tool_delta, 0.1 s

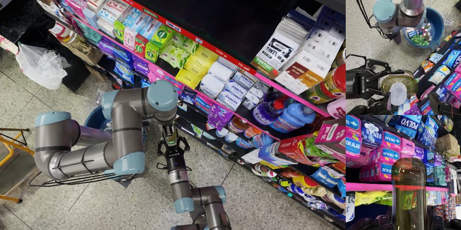R -13 981 168, -19 18 97, -98 0 -19, 52. L -24 847 186, 0 100 -1, -19 1 98, 64. Camera 2189, 0 97 24, 100 0 0

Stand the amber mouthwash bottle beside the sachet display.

R500500500500500500460 L507520488500500500501
